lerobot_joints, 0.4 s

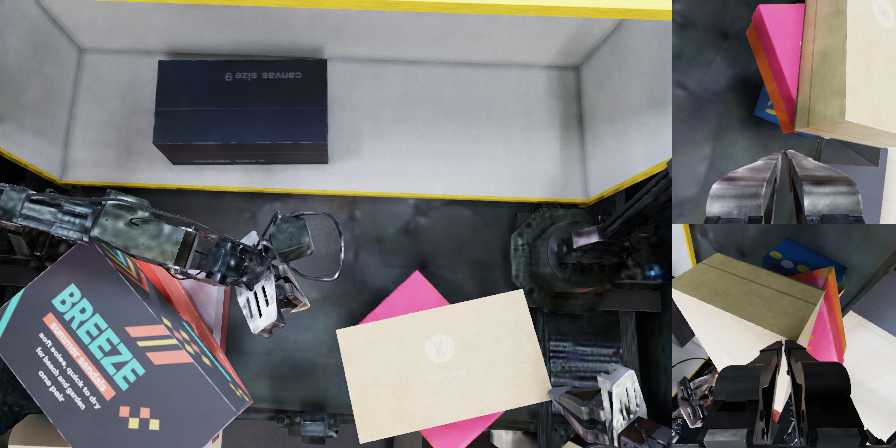R joints 89 -15 18 -35 100 62, -229 -342 260, 23 55 -81, -85 -28 -44, 0. L joints -11 -6 17 -6 38 -38, -111 20 236, -20 -63 -75, -82 -31 48, 0. Camera -147 -29 989, 20 1 -98, 4 -100 0
{"right_j1.pos": 88.5, "right_j2.pos": -14.7, "right_j3.pos": 17.6, "right_j4.pos": -34.7, "right_j5.pos": 99.9, "right_j6.pos": 62.4, "right_grip.pos": 0, "left_j1.pos": -11.1, "left_j2.pos": -6.3, "left_j3.pos": 16.8, "left_j4.pos": -5.8, "left_j5.pos": 37.9, "left_j6.pos": -38.1, "left_grip.pos": 0}

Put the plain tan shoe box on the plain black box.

{"right_j1.pos": 97.1, "right_j2.pos": -14.8, "right_j3.pos": 28.0, "right_j4.pos": -37.6, "right_j5.pos": 105.7, "right_j6.pos": 68.3, "right_grip.pos": 0, "left_j1.pos": -21.0, "left_j2.pos": 1.8, "left_j3.pos": 6.8, "left_j4.pos": 4.5, "left_j5.pos": 40.5, "left_j6.pos": -49.0, "left_grip.pos": 0}
